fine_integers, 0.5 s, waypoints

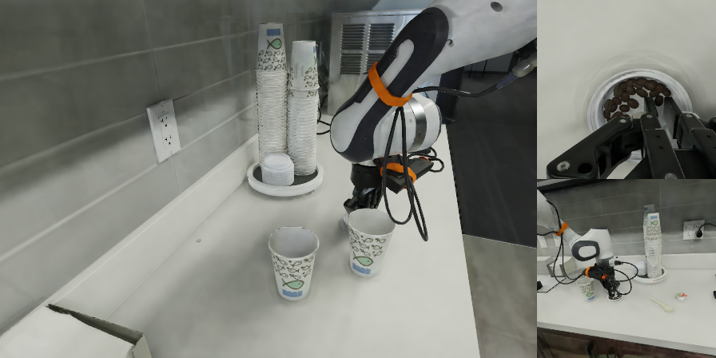R 553 -19 20, -1 -1 -100, -3 100 -1, 11. Camera 222 535 475, 68 -56 -47, -65 -76 -4
55272,-1889,1985,428,-31336,154,1095

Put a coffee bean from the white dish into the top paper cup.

55525,-1793,2611,528,-31421,90,1104
